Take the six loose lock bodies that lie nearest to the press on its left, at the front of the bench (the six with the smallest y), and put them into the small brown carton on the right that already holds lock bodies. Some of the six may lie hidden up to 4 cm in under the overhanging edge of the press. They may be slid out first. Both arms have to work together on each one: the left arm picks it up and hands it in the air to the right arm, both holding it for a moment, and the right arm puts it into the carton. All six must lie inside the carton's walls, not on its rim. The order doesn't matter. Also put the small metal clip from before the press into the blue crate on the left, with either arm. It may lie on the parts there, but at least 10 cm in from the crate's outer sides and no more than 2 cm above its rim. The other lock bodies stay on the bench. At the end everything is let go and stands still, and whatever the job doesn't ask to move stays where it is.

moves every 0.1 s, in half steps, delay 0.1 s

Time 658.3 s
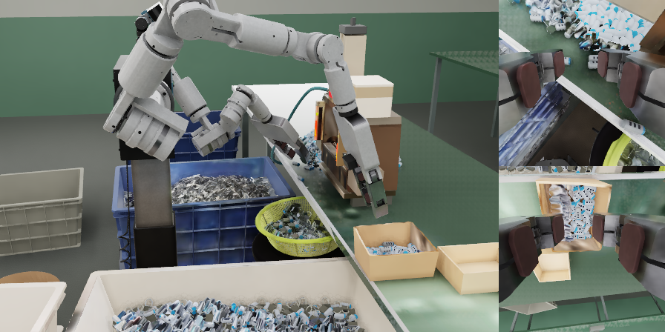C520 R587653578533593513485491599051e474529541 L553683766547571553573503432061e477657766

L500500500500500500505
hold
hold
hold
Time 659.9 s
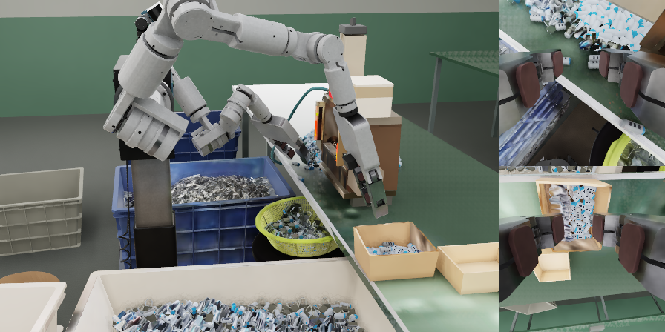C520 R587653578533593513485491599052e474529541 L553683766547571553573503432064e477657766

hold
L500500500500500500506
hold
hold
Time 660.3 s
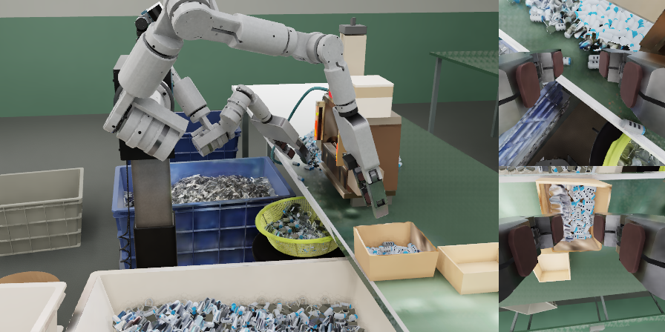C520 R587653578533593513485491599053e474529541 L553683766547571553573503432064e477657766

hold
L500500500500500500505
L500500500500500500505
hold
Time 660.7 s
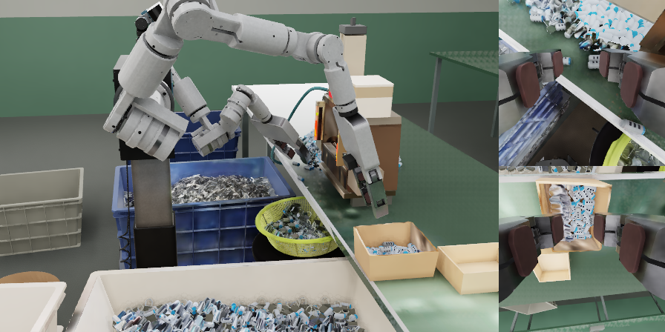C520 R587653578533593513485491599051e474529541 L553683766547571553573503432066e477657766

hold
hold
L500500500500500500506
hold
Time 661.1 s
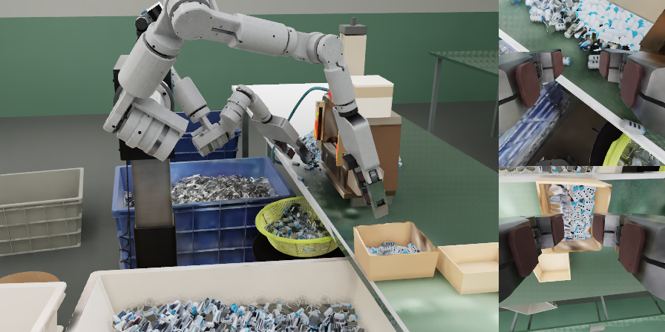C520 R587653578533593513485491599051e474529541 L553683766547571553573503432066e477657766

hold
hold
L500500500500500500506
hold
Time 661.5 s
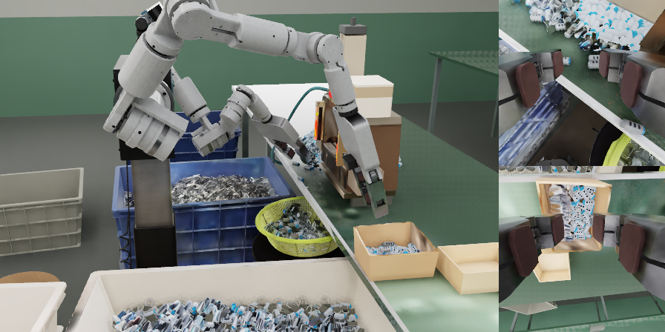C520 R587653578533593513485491599052e474529541 L553683766547571553573503432066e477657766

hold
hold
L500500500500500500506
hold
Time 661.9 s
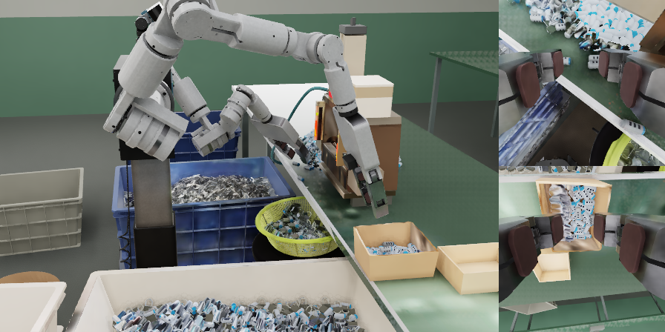C520 R587653578533593513485491599052e474529541 L553683766547571553573503432065e477657766

hold
hold
hold
hold
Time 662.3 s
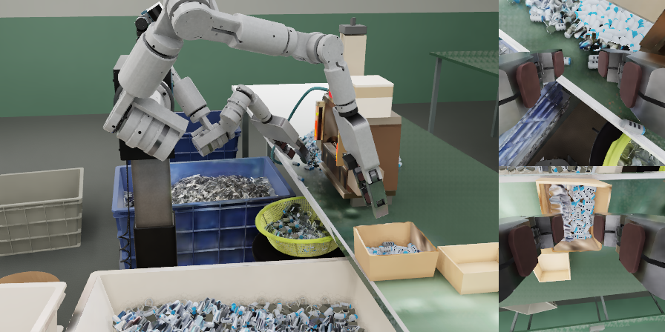C520 R587653578533593513485491599051e474529541 L553683766547571553573503432064e477657766

hold
hold
hold
L500500500500500500506
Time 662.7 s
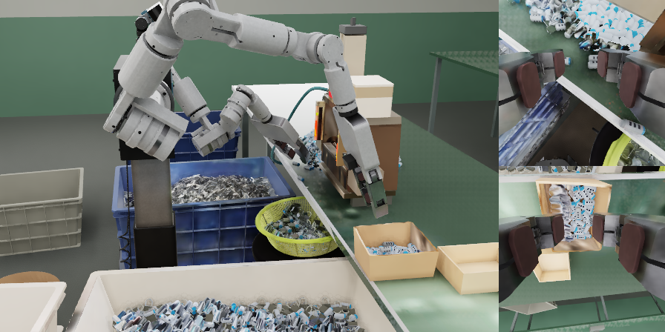C520 R587653578533593513485491599051e474529541 L553683766547571553573503432063e477657766

hold
hold
hold
L500500500500500500506
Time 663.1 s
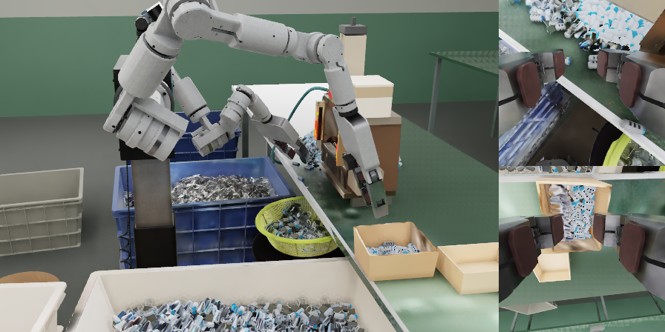C520 R587653578533593513485491599053e474529541 L553683766547571553573503432062e477657766

hold
hold
hold
hold
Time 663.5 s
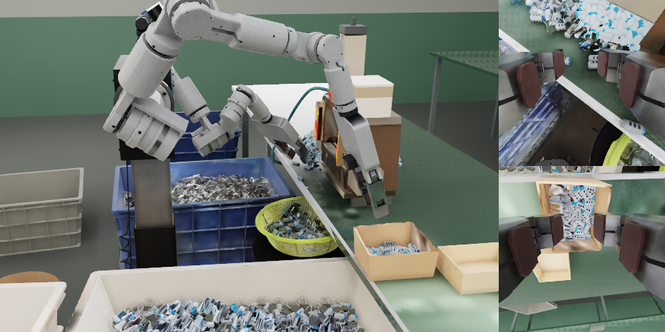C520 R587653578533593513485491599052e474529541 L553683766547571553573503432061e477657766

L500500500500500500505
hold
hold
hold
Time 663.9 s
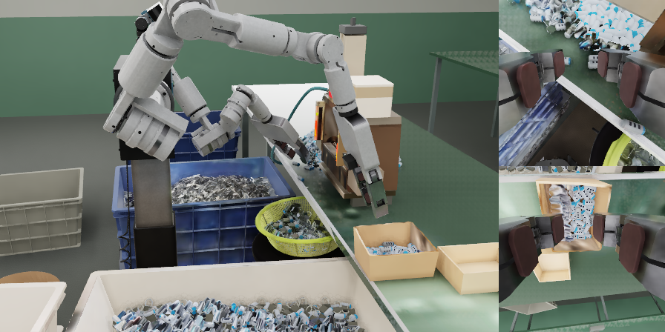C520 R587653578533593513485491599051e474529541 L553683766547571553573503432061e477657766

L500500500500500500505
hold
hold
L500500500500500500460
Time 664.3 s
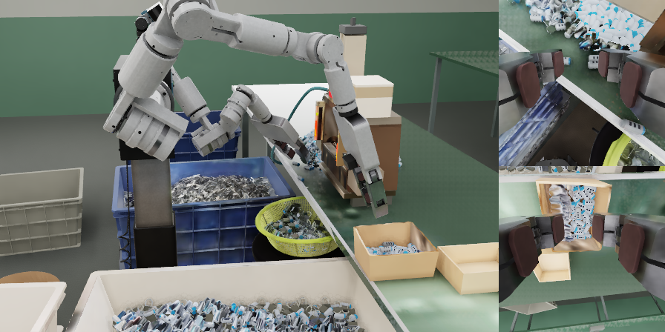C520 R587653578533593513485491599052e474529541 L553683766547571553573503432062e477657766

L500500500500500500460
L510504503
L521508507
L523510509
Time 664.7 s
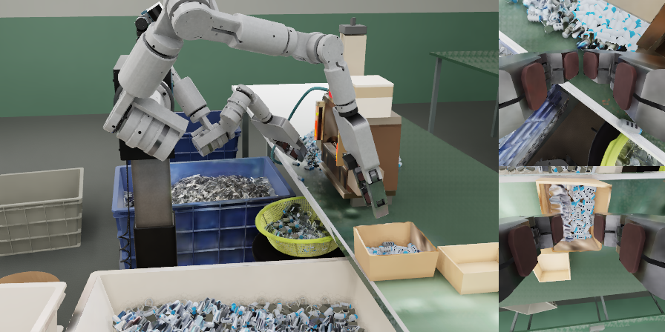C520 R587653578533593513485491599052e474529541 L554684765547571552573502431019e477657766

L523510509e496506501
L525510510e496506499
L523512509
L523510509
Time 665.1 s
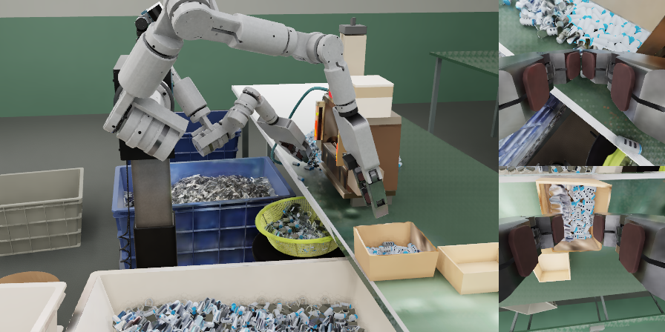C520 R587653578533593513485491599051e474529541 L559686768548570553573502432017e477657768

L513506506
L506508503
L504514501
L502512500
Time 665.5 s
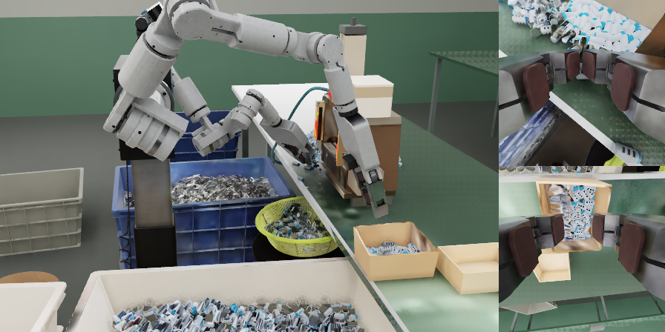C520 R587653578533593513485491599052e474529541 L562688768547571552573502431018e477658768

L500510500
L498508502
L498508502
L500506500
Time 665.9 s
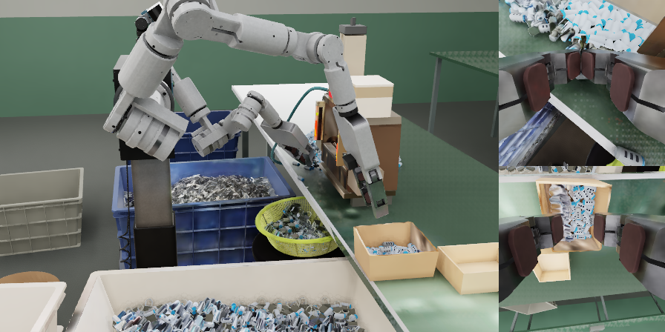C520 R587653578533593513485491599053e474529541 L562689768547571553573502432018e477658769

L500506500
L497504492
L492502483
L491502478
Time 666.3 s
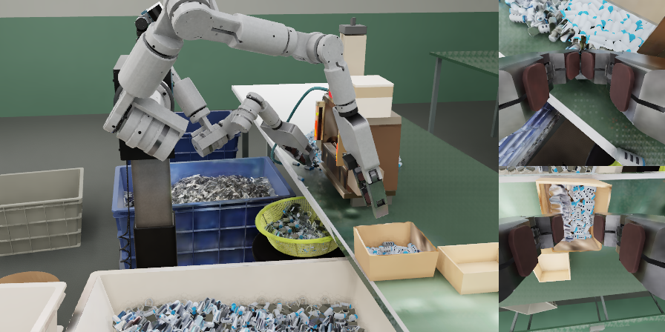C520 R587653578533593513485491599051e474529541 L562689768548570553573502432018e476659768

L491502478
L489504478e489504476
L500500500500500500500
L500500500
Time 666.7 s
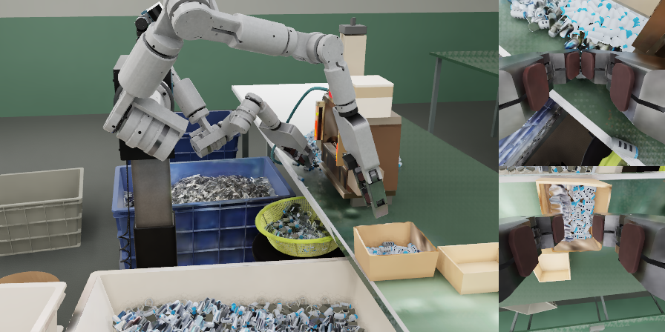C520 R587653578533593513485491599051e474529541 L561689765548570553573501432018e475659766

L499502504
L501504504
hold
hold
